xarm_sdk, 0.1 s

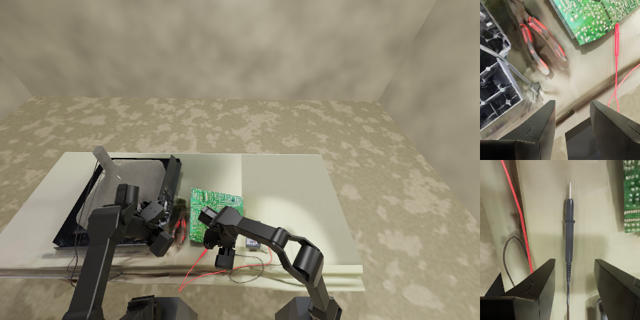R 219 32 56, -1 -2 -100, 99 -15 -1, 27. L 215 267 205, 26 -19 -95, -56 -83 1, 24. Camera -68 11 884, 67 -2 -74, -1 -100 2
right.set_servo_cartesian([218.8, 32.5, 56.4, -179.4, 1.3, 81.7])
right.set_gripper_position(271)
left.set_servo_cartesian([214.5, 267.5, 204.7, 179.3, -18.6, -34.2])
left.set_gripper_position(240)

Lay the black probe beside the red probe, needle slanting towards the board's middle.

right.set_servo_cartesian([218.4, 33.2, 53.2, -179.0, 1.3, 81.9])
right.set_gripper_position(274)
left.set_servo_cartesian([214.6, 267.5, 204.9, 179.3, -18.7, -34.2])
left.set_gripper_position(241)
